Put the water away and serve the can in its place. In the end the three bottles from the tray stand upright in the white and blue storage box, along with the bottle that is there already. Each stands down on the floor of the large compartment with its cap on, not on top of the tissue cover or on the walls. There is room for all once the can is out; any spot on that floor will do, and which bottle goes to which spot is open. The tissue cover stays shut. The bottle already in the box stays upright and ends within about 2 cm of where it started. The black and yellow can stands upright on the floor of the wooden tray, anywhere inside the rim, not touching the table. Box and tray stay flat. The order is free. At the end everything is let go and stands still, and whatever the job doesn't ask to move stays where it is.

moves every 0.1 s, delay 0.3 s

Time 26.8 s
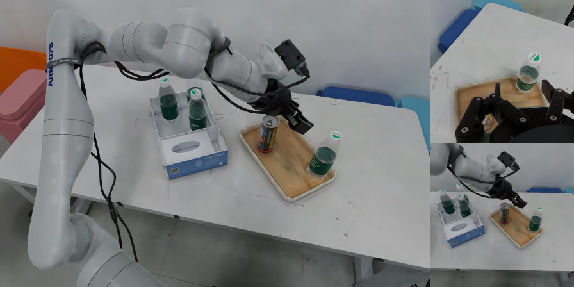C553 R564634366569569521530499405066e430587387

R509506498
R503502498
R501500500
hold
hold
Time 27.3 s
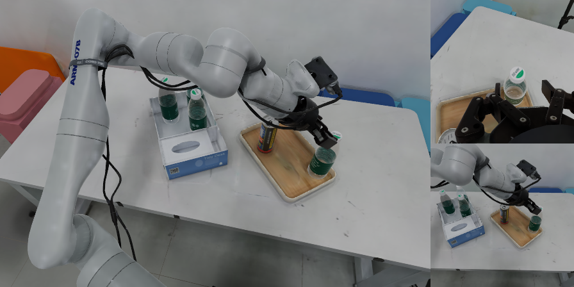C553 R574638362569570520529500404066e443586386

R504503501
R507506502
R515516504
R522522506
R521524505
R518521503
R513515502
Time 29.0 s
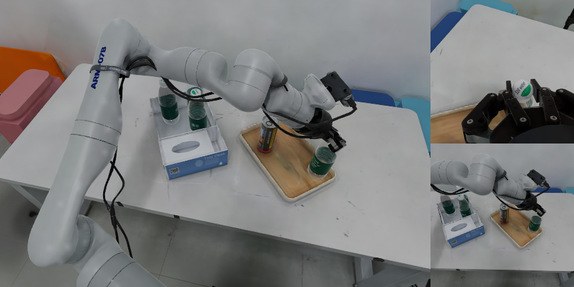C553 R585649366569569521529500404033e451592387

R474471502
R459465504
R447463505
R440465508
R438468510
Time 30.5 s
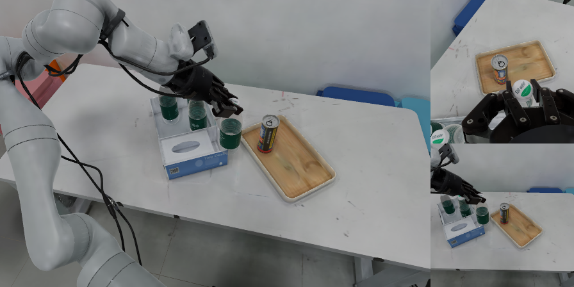C553 R513624373568571520527501404033e386597380

R441495535499498498490
R443498538
R452503538
R461507536
R477511524
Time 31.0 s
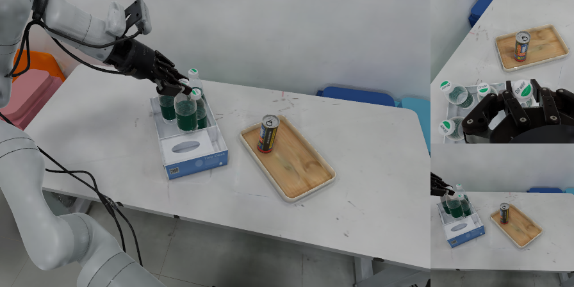C553 R482621388568570520527501404033e364611371

R488512513
R497506504
hold
R501498500
R501498500
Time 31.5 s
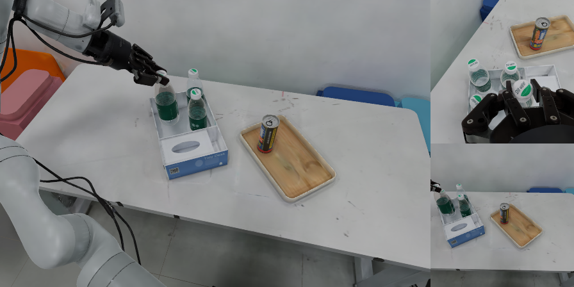C553 R468626400568570520529500404033e355619366

R501498500
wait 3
R500506500
R500514500
R500533501
R499547501
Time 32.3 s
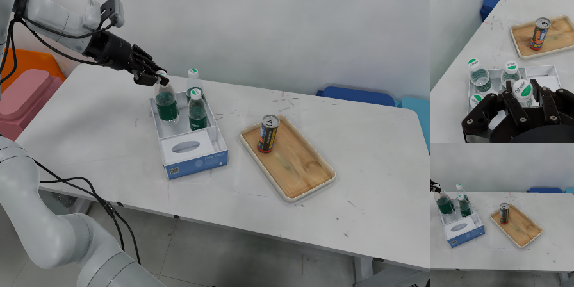C553 R468626400569570520529500404033e354620365

R497549501
R496543501
R497529501
R497518501
R499508501
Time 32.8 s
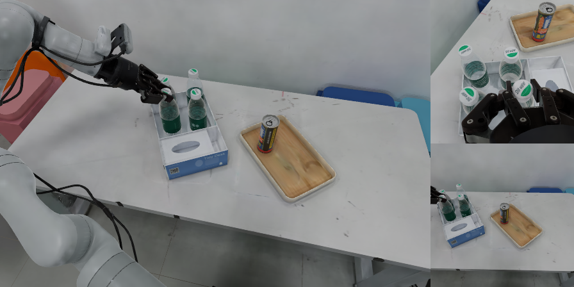C553 R469645400569569520528500404033e347627358

R499504500
R499502500500500500534
R499502500500500500534
R499502500500500501529
R499503499500500501510
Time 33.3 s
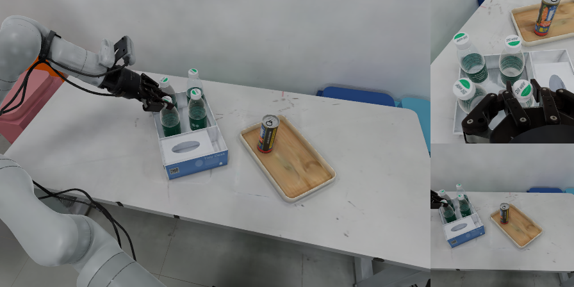C553 R469649400569569521529500404037e345630354

hold
hold
hold
hold
R497494499
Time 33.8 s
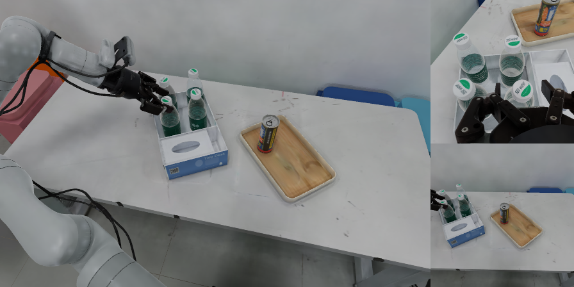C553 R468650400569569521529500404066e345629355

R494487499
R489470497
R484458495
R483451495501500499519
R485451494501500499519
R491463495501501500512
R496475497
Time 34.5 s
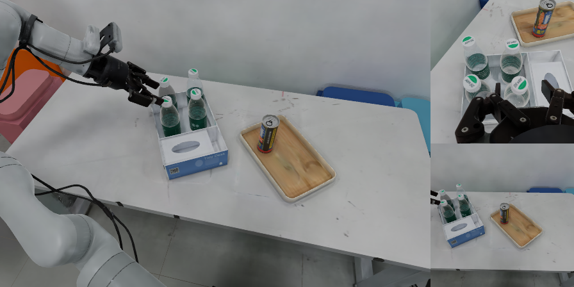C553 R462638399568570520530499404069e347628357

R499488498
R501495499
hold
hold
hold
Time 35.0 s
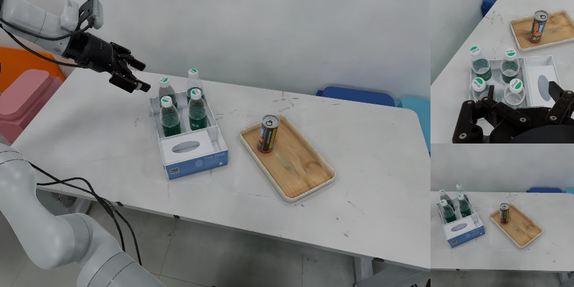C553 R458625397568570521529500404084e351623361

hold
hold
hold
hold
hold
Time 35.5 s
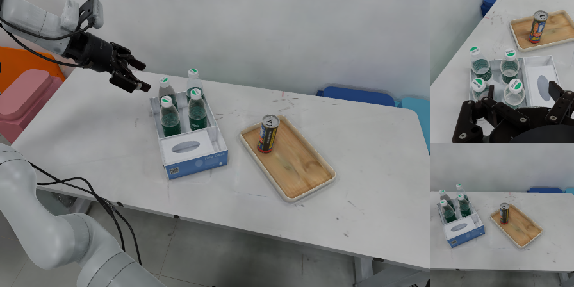C553 R458625397568570521529500404084e351622362

hold
hold
hold
hold
hold
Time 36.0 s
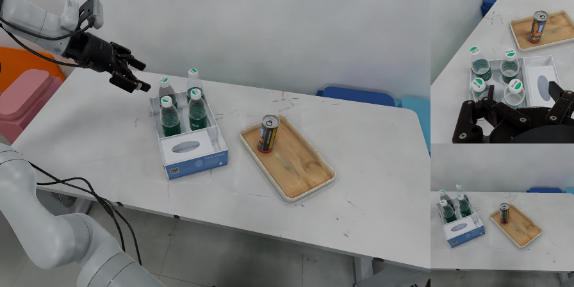C553 R458625397568570521529500404084e351622362

hold
hold
hold
hold
hold
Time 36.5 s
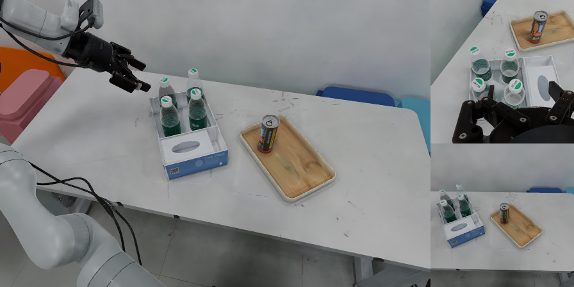C553 R458625397568570521529500404084e351622362

done
